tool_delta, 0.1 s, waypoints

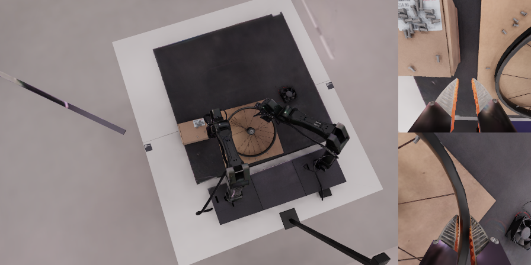R 385 1198 362, -14 92 38, 51 -26 82, 14. L 81 1172 221, -9 99 6, 97 8 21, 19. Camera 1303, 0 98 19, 100 0 0

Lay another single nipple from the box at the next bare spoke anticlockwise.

R503499500501500500496 L512481495495500508501
